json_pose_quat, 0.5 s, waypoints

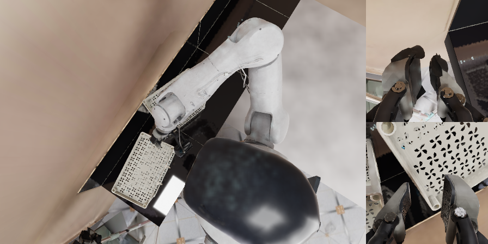R 331 -40 352, 6 41 -91, 35 85 40, 34. L 455 443 245, 75 -31 -58, -37 -93 1, 6. Camera 210 -18 1196, 8 -16 -98, -91 -42 0
{"right": {"position": [0.331, -0.040, 0.352], "rotation": [0.009, -0.181, -0.961, -0.210], "gripper": 0.034}, "left": {"position": [0.455, 0.443, 0.245], "rotation": [0.093, 0.873, -0.165, 0.449], "gripper": 0.006}}

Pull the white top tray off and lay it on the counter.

{"right": {"position": [0.333, -0.042, 0.341], "rotation": [-0.023, -0.038, -0.998, -0.053], "gripper": 0.033}, "left": {"rotation": [0.093, 0.874, -0.165, 0.448], "gripper": 0.004}}
